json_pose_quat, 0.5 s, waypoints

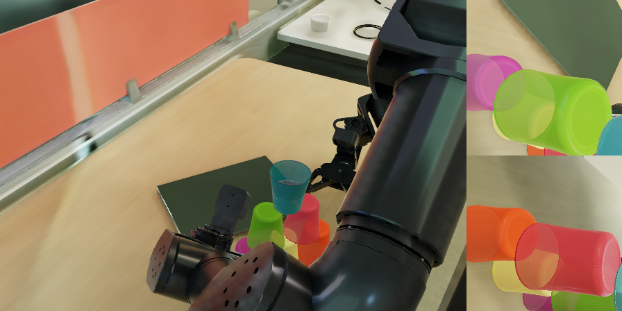R 190 -49 61, -6 82 -57, 100 7 0, 94. L 277 182 76, 4 -68 -73, -100 -7 0, 94. Camera -24 696 762, 42 -69 -58, -85 -52 0
{"right": {"position": [0.190, -0.049, 0.061], "rotation": [0.337, -0.606, -0.648, -0.315], "gripper": 0.094}, "left": {"position": [0.277, 0.182, 0.076], "rotation": [0.251, 0.681, -0.634, 0.267], "gripper": 0.094}}

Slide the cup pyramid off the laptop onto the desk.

{"done": true}
